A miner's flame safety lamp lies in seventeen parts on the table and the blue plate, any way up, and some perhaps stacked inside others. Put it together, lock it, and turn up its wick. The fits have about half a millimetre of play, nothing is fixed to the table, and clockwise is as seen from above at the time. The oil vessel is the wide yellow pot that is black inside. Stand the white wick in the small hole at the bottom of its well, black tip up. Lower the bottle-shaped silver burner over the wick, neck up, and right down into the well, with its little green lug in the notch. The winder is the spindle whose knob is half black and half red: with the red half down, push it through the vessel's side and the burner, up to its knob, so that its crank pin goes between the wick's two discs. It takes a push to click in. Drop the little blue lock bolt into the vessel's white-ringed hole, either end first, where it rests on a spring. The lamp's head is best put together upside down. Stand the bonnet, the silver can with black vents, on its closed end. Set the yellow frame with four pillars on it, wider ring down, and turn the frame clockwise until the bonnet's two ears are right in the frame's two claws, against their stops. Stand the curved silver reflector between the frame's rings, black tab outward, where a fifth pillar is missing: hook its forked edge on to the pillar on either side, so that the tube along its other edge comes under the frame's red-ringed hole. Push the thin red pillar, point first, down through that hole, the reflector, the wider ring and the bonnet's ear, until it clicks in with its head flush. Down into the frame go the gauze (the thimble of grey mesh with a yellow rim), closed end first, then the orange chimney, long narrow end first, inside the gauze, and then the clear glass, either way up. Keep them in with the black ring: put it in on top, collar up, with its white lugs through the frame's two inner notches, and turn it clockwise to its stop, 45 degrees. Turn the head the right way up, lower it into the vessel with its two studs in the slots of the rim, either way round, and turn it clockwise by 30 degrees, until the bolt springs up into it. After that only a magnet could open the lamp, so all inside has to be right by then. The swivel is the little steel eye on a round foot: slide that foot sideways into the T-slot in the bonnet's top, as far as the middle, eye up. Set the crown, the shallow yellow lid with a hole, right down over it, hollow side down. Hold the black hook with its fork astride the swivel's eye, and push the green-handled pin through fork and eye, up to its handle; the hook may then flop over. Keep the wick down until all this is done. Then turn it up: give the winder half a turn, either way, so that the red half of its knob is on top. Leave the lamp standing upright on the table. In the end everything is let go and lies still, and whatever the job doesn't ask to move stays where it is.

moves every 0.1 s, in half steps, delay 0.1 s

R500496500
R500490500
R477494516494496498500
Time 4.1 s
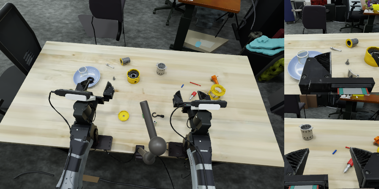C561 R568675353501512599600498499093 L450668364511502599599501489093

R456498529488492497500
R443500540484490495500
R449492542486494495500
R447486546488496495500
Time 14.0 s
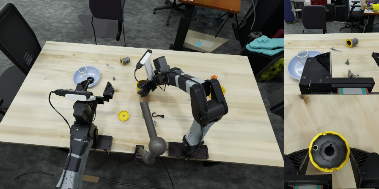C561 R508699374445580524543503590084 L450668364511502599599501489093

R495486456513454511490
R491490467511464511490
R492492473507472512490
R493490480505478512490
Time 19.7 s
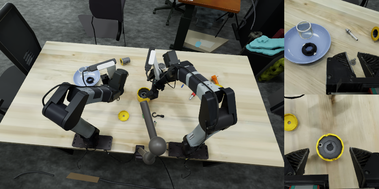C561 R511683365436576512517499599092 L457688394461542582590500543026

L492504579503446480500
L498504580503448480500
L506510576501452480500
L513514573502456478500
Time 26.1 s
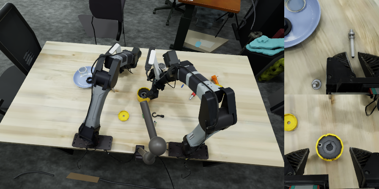C561 R511683365436576512517499599092 L455713424431562538549500587025

L502504500500500498490
L504504500500500496490
L504504498498500498491
L504502500498500498494
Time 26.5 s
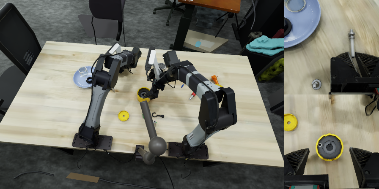C561 R511683365436576512517499599092 L455713424431562538549500587012

L504504500500500496495
L504502502500500496495
L504504500500500496495
L504502500500500498495
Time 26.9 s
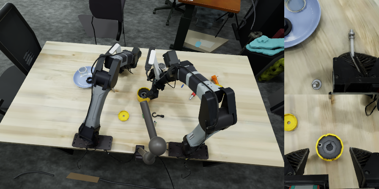C561 R511683365436576512517499599092 L455713424431562538549500587006

L502502500500500498505
R503510492496500498500 L519478511507502491500
R505522484492500497500 L536454519513504487500
R505522484492500499500 L536452519513504487500
R525520482495496512500 L535424515513504485500
R544518477496492526500 L537396509511504485500
R540512477498490528500 L535392509513504487500
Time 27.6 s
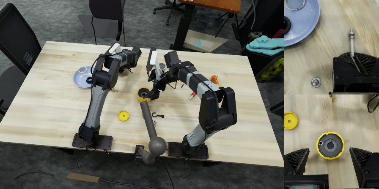C561 R515685364435575510518502598092 L457713423434566537549500587006

R526508474501486534500 L533370512519502487500
R518512469499484536500 L527354506517502487500
R526522466495484538500 L526342502517502485500
R512518471494486531500 L523362514523502488500
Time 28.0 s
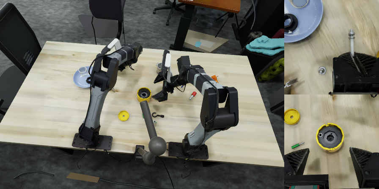C561 R523688363425565508516506599092 L460704419440572533550503586006

R504528476502488526500 L523366510521502488500
R500538476506488524500 L520368499515502489500
R508556475502492524500 L521358492513502487500
R504542478501494518500 L519372507521500488500
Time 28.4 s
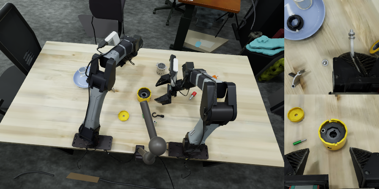C561 R526693361417556505511508599092 L463693416445577531551502586006

R497546492509494513500 L524384502517502487500
R493554511519494509500 L525400490505502488500
R492550501511496507500 L522416494507502491500
R495532482 L530422496511506483500
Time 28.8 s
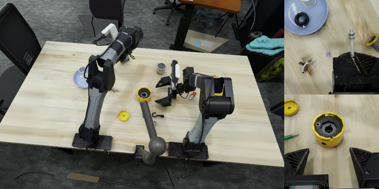C561 R526702364415552508509499600092 L466680413451582529552500586006

R495508480496498504500 L534432475502508478500
R495502486 L528428478505508480500
R495502486 L536444473500510476500
R495502486 L539470457490512475500
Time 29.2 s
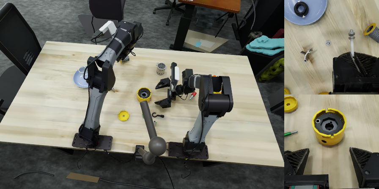C561 R526704364415552507508499600092 L471677409461589524553500585006

R495504486 L531468464495510480500
R495502492 L527466462494508476500
R498500496 L523466458492508471500
L532464447487508465500
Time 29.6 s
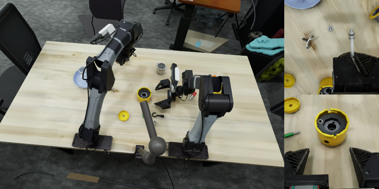C561 R526704362414551506508501600092 L476680403475595516555501583006

L544462441487510461500
L550462442487510459500
L556460442489512457500
L556458442489512455500
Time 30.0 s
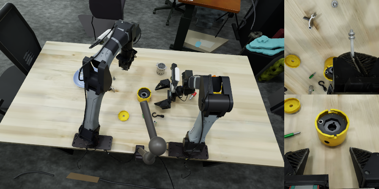C561 R526704362414550506508501600092 L484680392495600503558501581006

L556456440489512455500
L558450442488510453500
L558448444488510453500
L562450443491510455500
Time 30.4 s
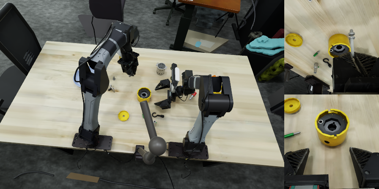C561 R526704362414550506508501600092 L494678381518598488561499579006

L564452439491512457500
L551456452497510464500
L549476454493510466500
L552494450489510465500
